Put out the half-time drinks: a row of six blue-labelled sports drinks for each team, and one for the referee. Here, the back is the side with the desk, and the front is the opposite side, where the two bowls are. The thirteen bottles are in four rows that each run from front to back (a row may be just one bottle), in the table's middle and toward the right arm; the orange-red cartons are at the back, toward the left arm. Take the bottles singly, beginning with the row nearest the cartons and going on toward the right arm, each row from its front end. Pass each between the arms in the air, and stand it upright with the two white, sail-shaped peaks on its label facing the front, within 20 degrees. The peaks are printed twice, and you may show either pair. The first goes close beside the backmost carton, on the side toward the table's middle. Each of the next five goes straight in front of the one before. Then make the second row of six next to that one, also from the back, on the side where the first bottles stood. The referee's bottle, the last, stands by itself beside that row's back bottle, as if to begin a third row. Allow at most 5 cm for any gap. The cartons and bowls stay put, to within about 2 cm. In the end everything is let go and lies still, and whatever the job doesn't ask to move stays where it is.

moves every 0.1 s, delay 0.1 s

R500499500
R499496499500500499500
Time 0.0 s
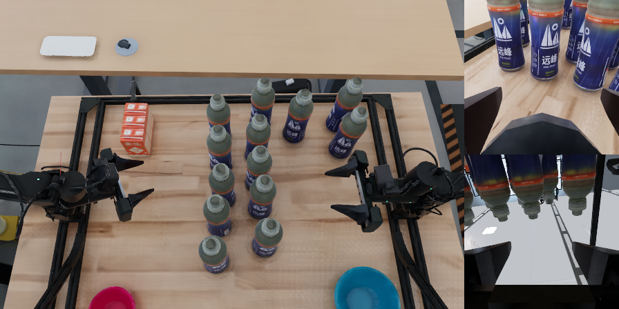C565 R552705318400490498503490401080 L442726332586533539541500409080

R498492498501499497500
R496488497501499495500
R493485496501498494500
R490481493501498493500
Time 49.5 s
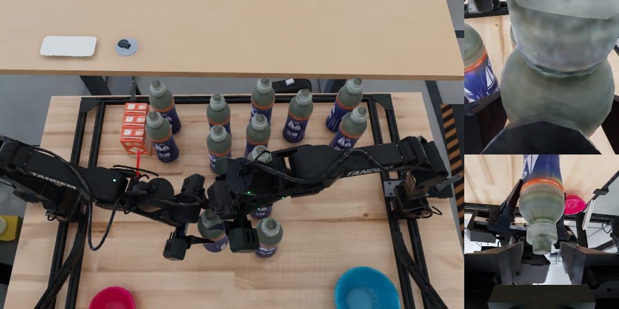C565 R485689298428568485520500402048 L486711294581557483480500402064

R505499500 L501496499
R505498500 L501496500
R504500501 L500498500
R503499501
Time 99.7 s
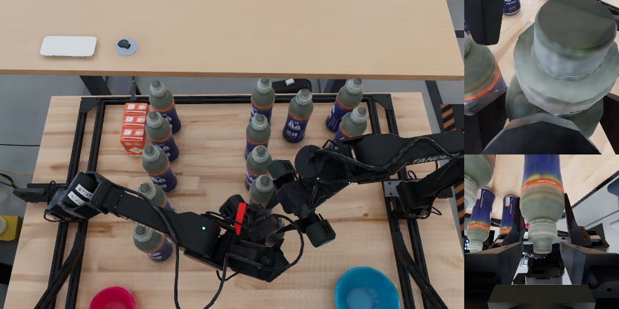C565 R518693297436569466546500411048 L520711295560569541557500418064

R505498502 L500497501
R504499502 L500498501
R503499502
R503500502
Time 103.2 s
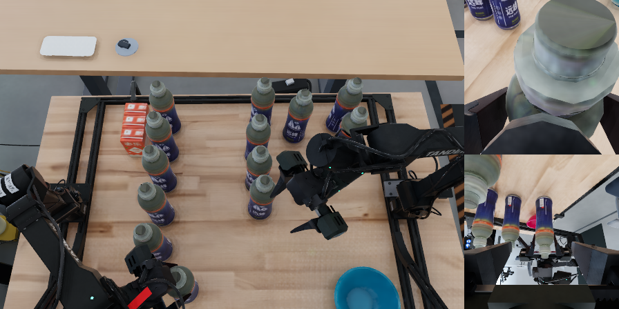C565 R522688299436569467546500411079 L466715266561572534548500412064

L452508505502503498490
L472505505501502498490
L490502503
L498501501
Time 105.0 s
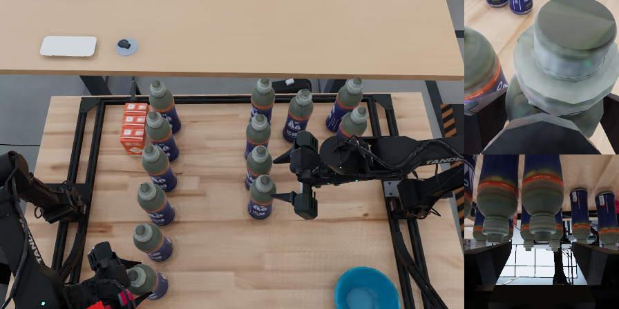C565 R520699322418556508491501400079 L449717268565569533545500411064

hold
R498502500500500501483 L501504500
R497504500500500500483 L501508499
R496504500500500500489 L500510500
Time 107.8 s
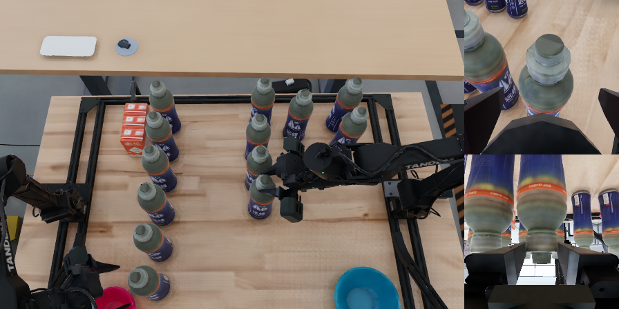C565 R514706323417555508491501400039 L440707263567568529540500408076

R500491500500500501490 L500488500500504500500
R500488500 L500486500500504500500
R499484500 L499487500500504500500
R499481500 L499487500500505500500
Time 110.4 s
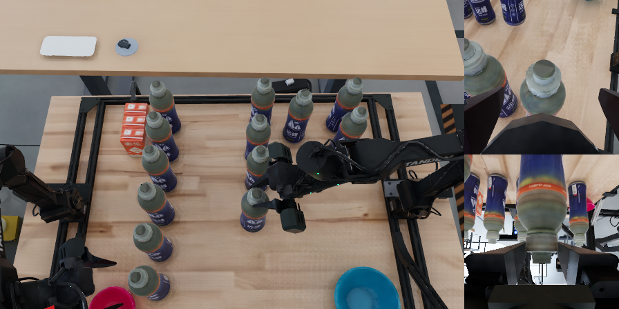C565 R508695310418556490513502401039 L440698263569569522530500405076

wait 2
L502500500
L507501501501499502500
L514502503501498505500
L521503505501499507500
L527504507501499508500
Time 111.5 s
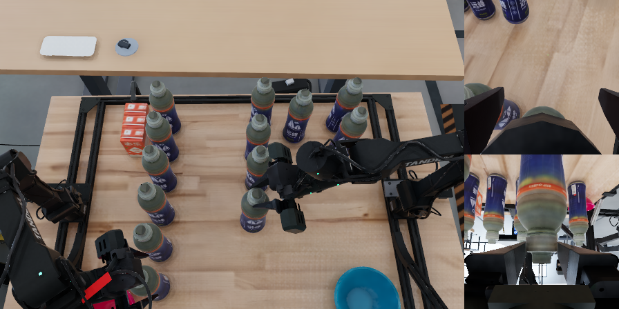C565 R508695310418556490513502401039 L460700269554581523532505405076

L550498526497503506500
L552496532497504504500
L552494537498505501500
L549492541498505499500
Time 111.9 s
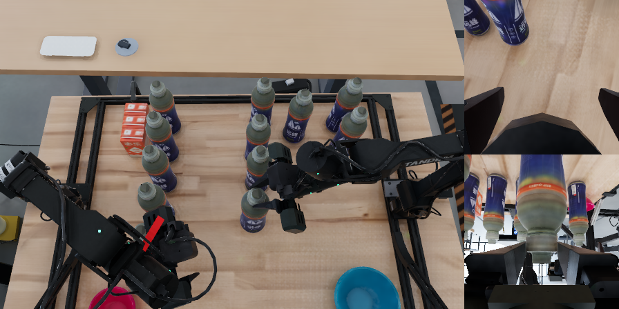C565 R508695310418556490513502401039 L478699279550585517528503404076

L545490542499506498500
L539490543500505497500
L533491540500505497500
L525491535501504497500
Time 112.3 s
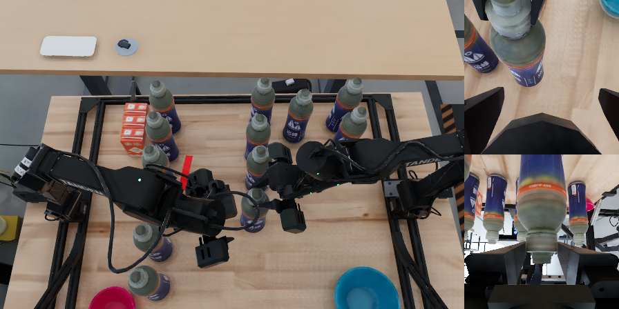C565 R508695310418556490513502401039 L497696299553584512521500402076

L518493527501503497500
L510496516501502498500
L504499506
hold
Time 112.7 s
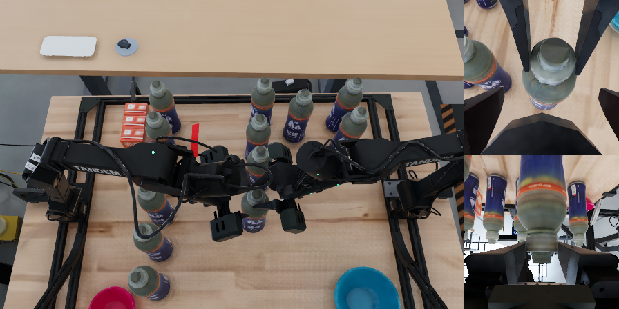C565 R508695310418556490513502401039 L502694306556582510518500402076

hold
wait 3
L503505501
L506509501
L508512500
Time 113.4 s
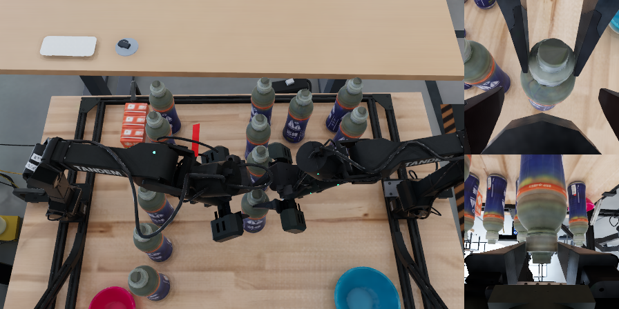C565 R508695310418556490513502401039 L503695306556582510518500402076

L509512501
L508511501
L508512501
L508512502
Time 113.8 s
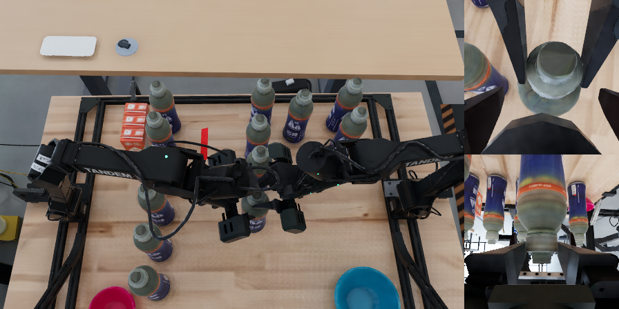C565 R508695310418556490513502401039 L506700307556582510518500402076

L508512502
L508511501
L508511501
L505507500
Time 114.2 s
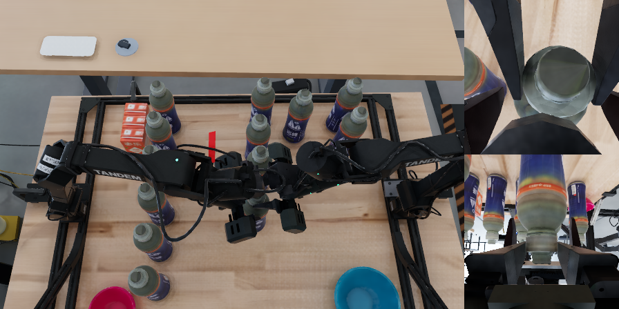C565 R508695310418556490513502401039 L509705307556582510518500402076

L503505500
L503503501
L502503500499500500460
L501501500500500500460
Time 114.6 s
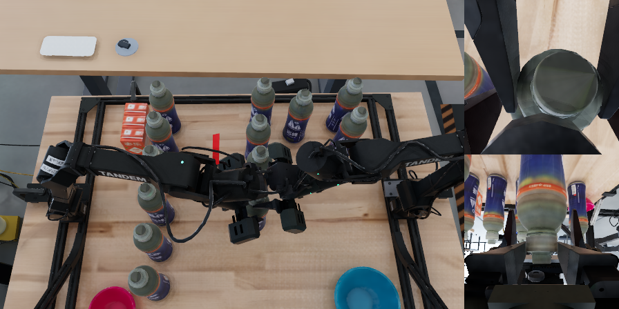C565 R508695310418556490513502401039 L510706307556582510518500402071

L500500500500500500460
L500499501500500500460
L499500500500500500460
L500500500500500500460
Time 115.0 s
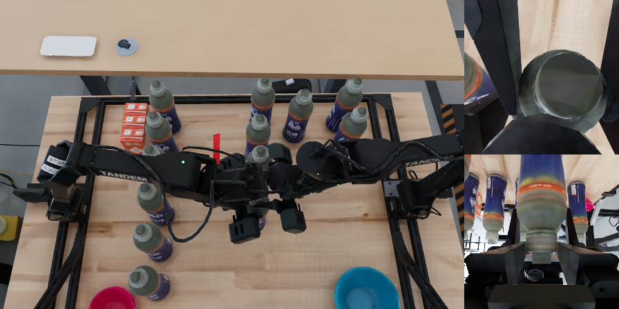C565 R508695310418556490514501401039 L511706307556582510518500402063

R500501500500500500514 L500499500
R500503500500500499511 L500497500500500499490
R503499500500500499510 L500498500
R506498500 L501497500
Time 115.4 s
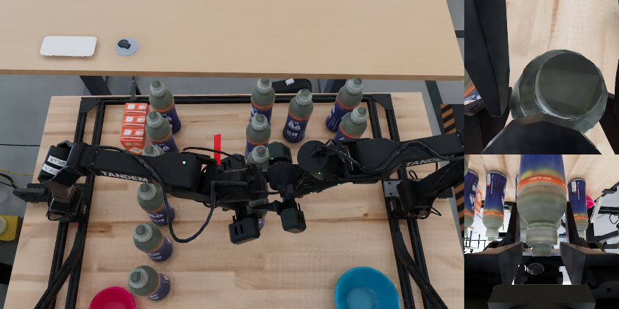C565 R508694310417554490513502401048 L510708307555583510518500402063

R506499501 L501495500
R505499501 L500496500
R505499501 L500496500
R505498501 L500497500
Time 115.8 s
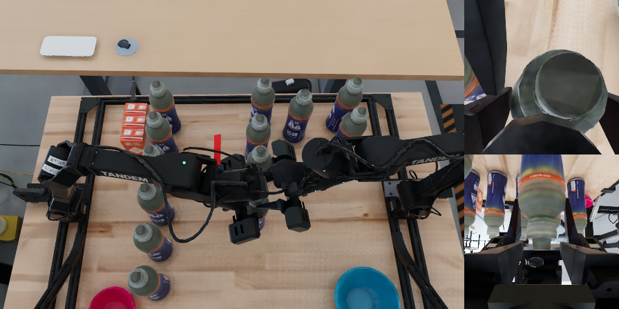C565 R510691310417555490513502401048 L510707307555583510518500402063

R504500501 L501496500
R504500501 L501498500
R504500501
R504501500
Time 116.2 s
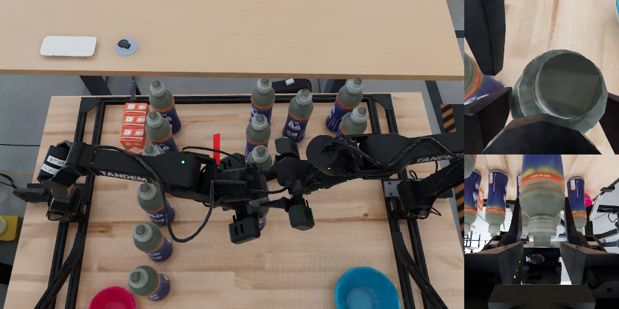C565 R512689311417554490513502401048 L511706307556582510518500402063

R503501500
R503501501
R503501501
R503501500500500499532
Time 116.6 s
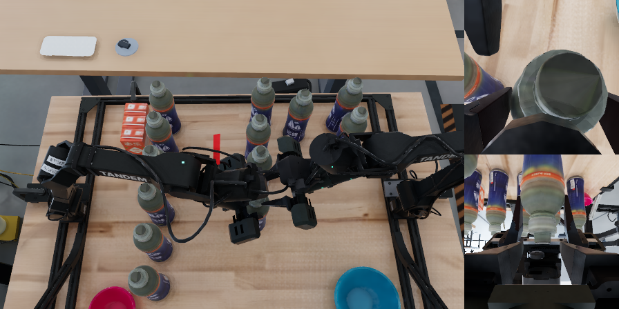C565 R513688311417554490513502401048 L510707307556582510518500402063

R503501500500500499532
R503501500500500498520
R503501501
R503501501
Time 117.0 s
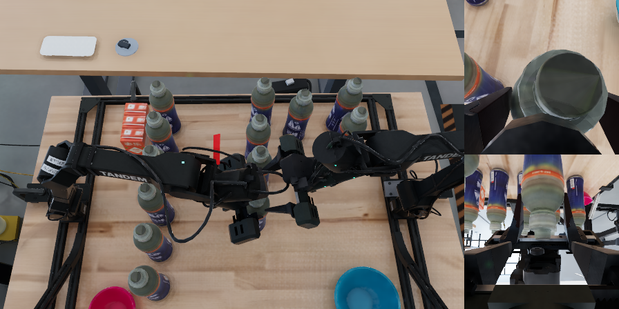C565 R514687311417555490513502401079 L510707307556582510518500402063

R503501500
R503501500
R501502501
R501503500
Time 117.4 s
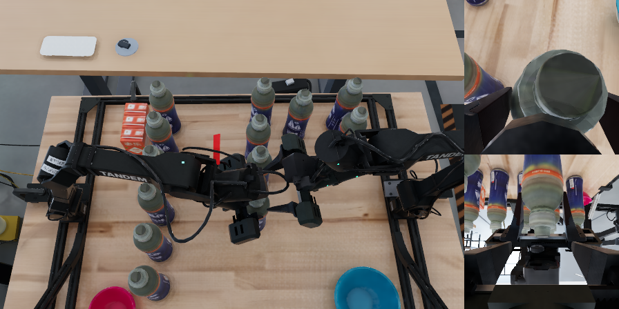C565 R514686311417555490513502401079 L510707307556582510518500402063

R500504500
R500504500
R500504501
R501504500
R500503500
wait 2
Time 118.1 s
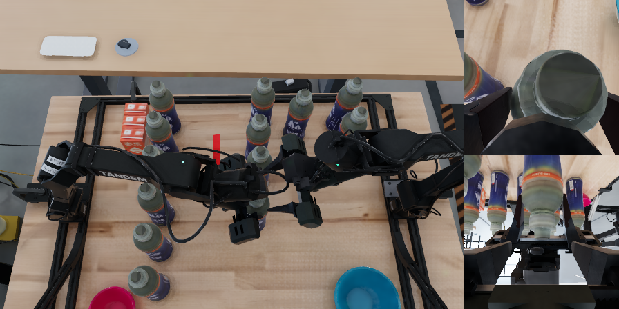C565 R515687311417556490513501401079 L510707307556582510518500402063

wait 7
L495499510500501500490
L481496535500504501490
L461494559501506502490
L448495566501508501490
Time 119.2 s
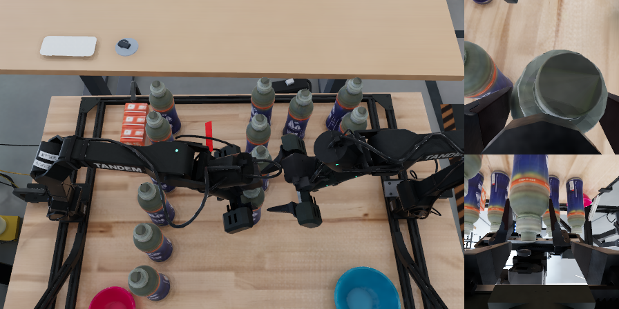C565 R515687311418556490513501401079 L505705316555583508515499401063

L448498555501508500490
L463500533501506499490
L484501511
L497501501
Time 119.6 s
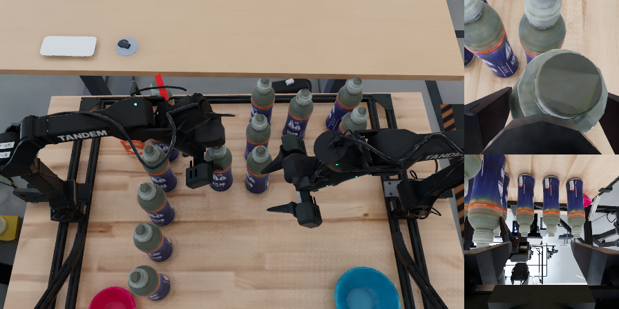C565 R515687311418556490513501401079 L488703335557582504506500400063

hold
hold
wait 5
L500501506
L500505521500499501490
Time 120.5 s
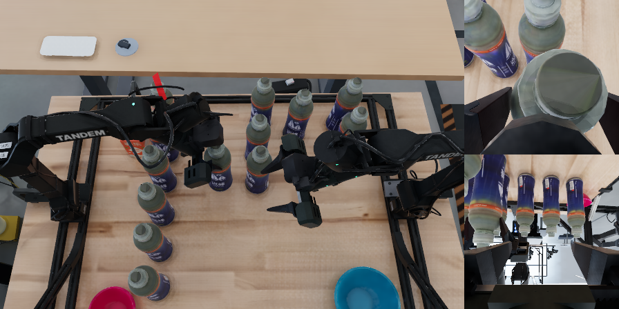C565 R515687311418556490513501401079 L488703336557582503506499400063

L499508543501498502490
L495512561501499502490
L489514573501499502490
L482514577501498501490
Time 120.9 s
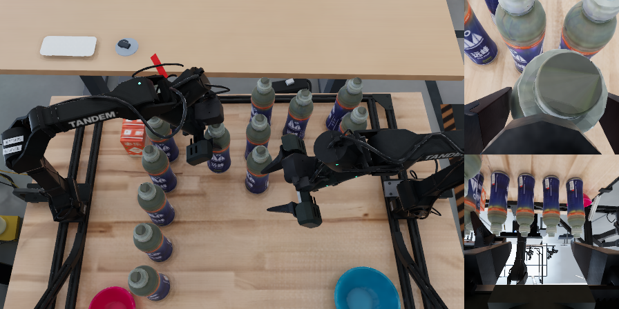C565 R515687311418556490513501401079 L487707354555583504508500400063

L476514576
L473512568501498499490
L476509553
L484506532
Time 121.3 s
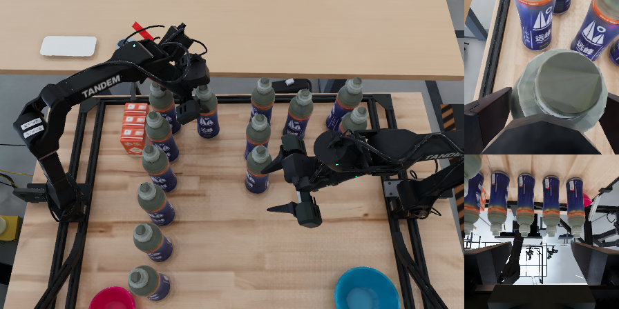C565 R515687311418556490513501401079 L477713383556583506511500401063

L494501512
hold
hold
hold
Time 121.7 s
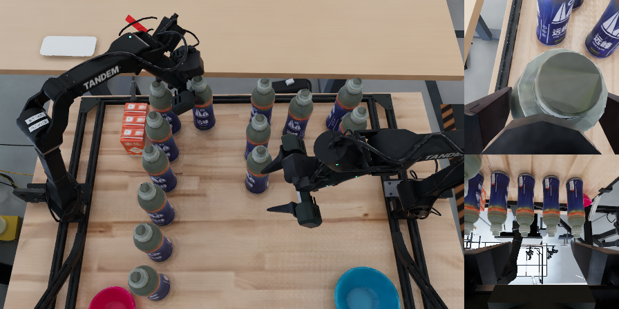C565 R515687311418556490513501401079 L475713388556583506511500401063

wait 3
R500503501500501500500
R500510505499506498500
R501519511499513496500
R503525516498520496500
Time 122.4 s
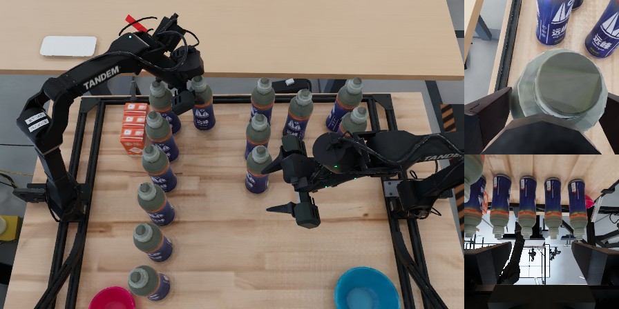C565 R515689312418557494508501400079 L475713388556583506511500401063

R505531520498524496500
R507533522499527497500
R511532524500528499500
R514529525501529501500
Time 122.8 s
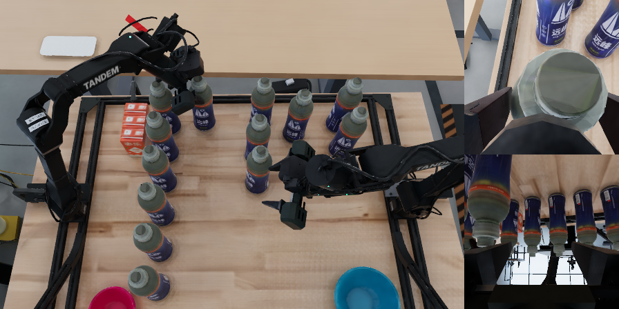C565 R518703321424561524470500405079 L475713388556583506511500401063

R515525523502527503500
R516520521503524505500
R515515517503519505500
R512510512502514504500
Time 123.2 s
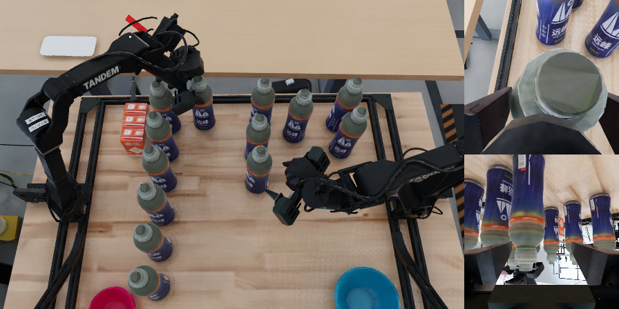C565 R523711328432556548443501418079 L475713388556583506511500401063

R507505507502509503500
R503502503501504502500
hold
hold
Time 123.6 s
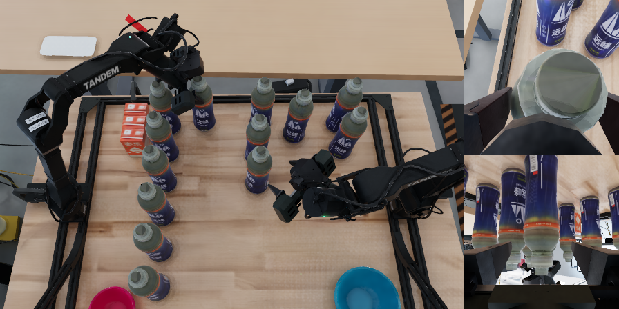C565 R526713330436552556434500425079 L475713388556583506511500401063

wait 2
R497502503 L500504500
R494505506 L500508500
R492506508 L500510500499500500490
R491507508 L500509500
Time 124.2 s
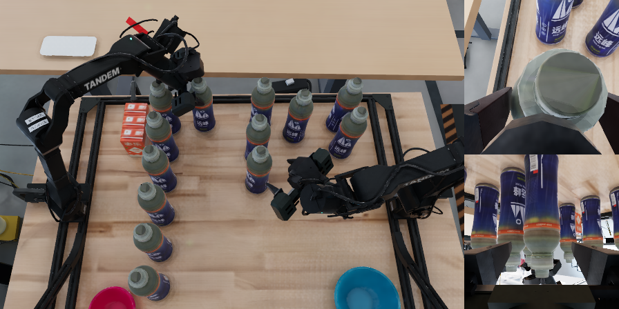C565 R524714332436552556434500425079 L475715388556583506511500401063

R491507507 L500508500499499500490
R492507507 L500507500
R492507507 L500504500499500501515
R492507507 L500502499499500501515
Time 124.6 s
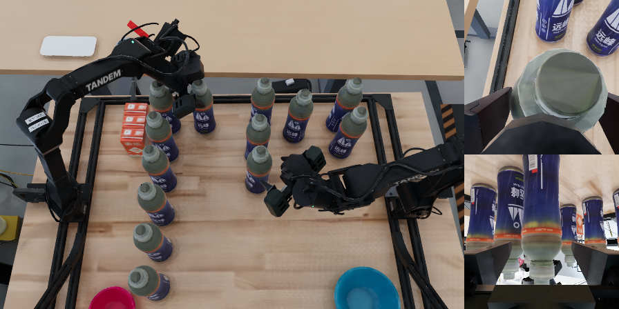C565 R521717335436552556434500425079 L475718388556582505512499401063

R492507508 L500501500499500500513
R492507508 L500504499
R491506507 L496500499
R492506507 L493495499
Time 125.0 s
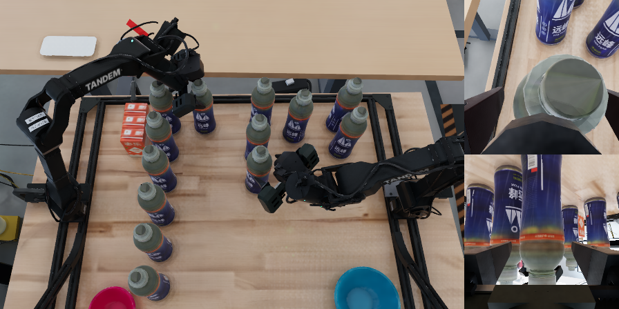C565 R518719338436553556434500425079 L475717388557582505512498401076

R492507507 L493492499
R492507508 L492492499
R492507507 L493492498
R492506507 L492492499
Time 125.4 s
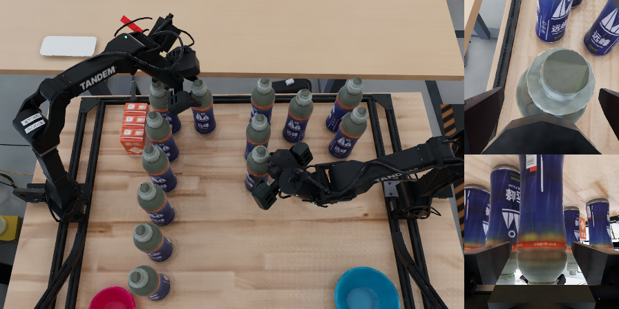C565 R515722341436553556434500425079 L472713388557582505512498401076

R493504506 L492491499
R495503504 L492492499
R498502502500500500460 L493492499
R500501501500500500460 L493491499
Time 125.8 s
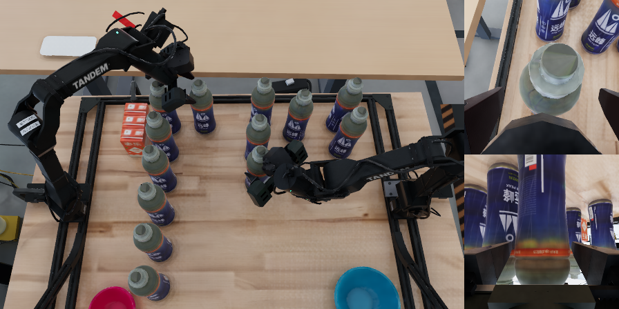C565 R512724343436553556434500425073 L469709387557582505512498401076

R500500500500500501460 L496495499
R500501500500500500460 L496496499
R500501500500500500460 L494496499
R500500500500500500460 L495496500
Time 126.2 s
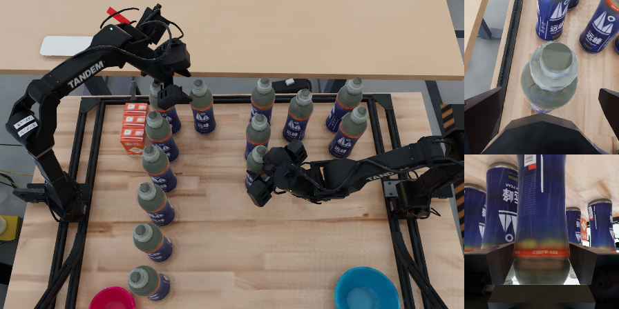C565 R512724343436552556434500425064 L467706387557582505512498401077

R500497500 L498492500500500501477
R499491500500500501490 L499490500500500501477
R500487500 L500488499500500500486
R500484500 L500489499
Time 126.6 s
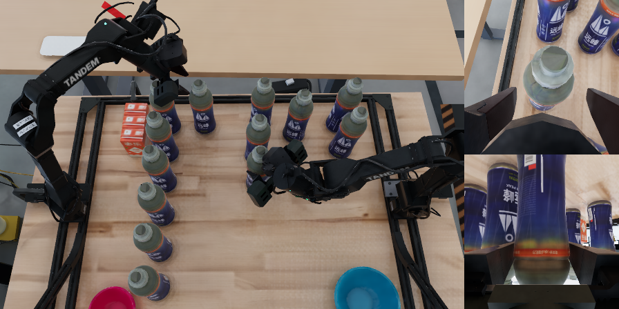C565 R512724342437554556435501424064 L466702387557582505512498401055

R499482500 L500488500
R499481501 L500489500
R499487501 L500494499
R499492501
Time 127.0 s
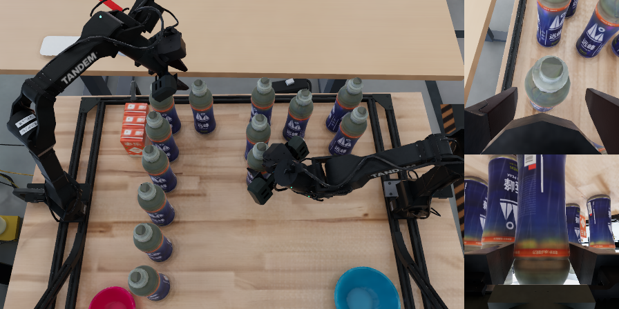C565 R512719342437554556435501424064 L466697387557582506512499401055

R499496501 L499502500
R499496501 L500502501
R500496500 L500502501
R500497500 L500502500
R499497501
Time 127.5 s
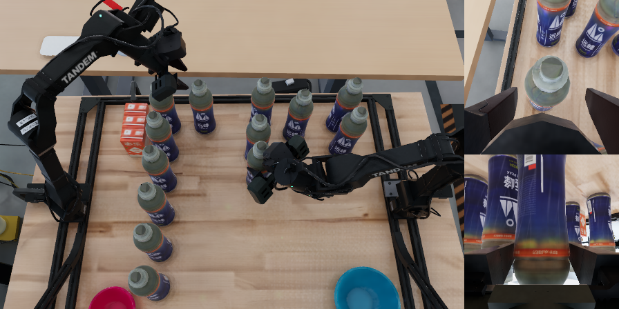C565 R512718342436553556435501424064 L466697387557582505512498401055

R500498501
hold
hold
hold
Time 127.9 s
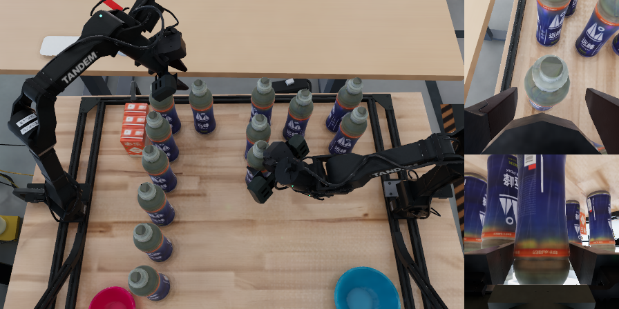C565 R512717343436553556435500424064 L466697387557582505512498401055

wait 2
R491498498500497500490
R471494492500490500490
R449489487499482500490
R438486483500477501490
R442486485501478502490
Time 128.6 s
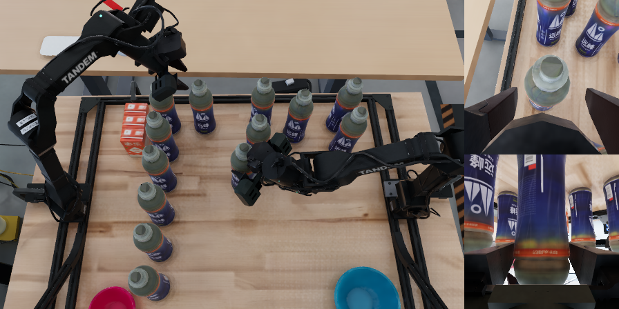C565 R499715339428554544448499415064 L466697387557582505512498401055

R461489490502485502490
R483495495501493501490
R496499499
hold
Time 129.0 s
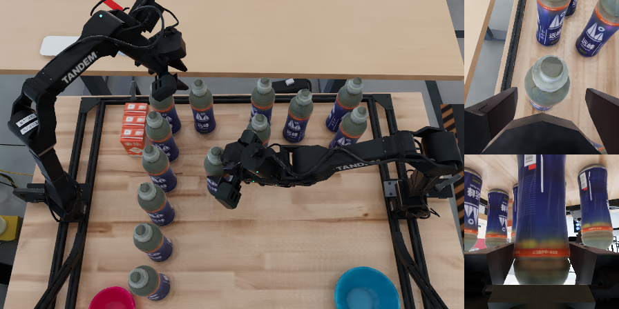C565 R486712336420552531464500407064 L466697387557582505512498401055

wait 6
L507498489500504499500
L522493461500514497500
L536486425500525493500
L539482400500532490500
